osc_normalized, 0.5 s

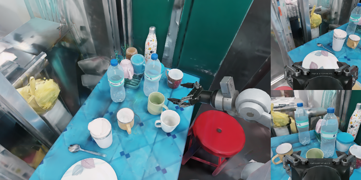R 416 -214 191, 88 8 -47, 8 -100 -3, 102. L 295 335 236, 77 -23 -60, -29 -96 0, 102. Camera 209 239 780, 44 -45 -78, -71 -70 0

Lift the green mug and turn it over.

[0.098, 0.131, -0.277, -0.006, 0.621, -0.256, -1.00, 0.000, 0.000, 0.000, 0.000, 0.000, 0.000, -1.00]
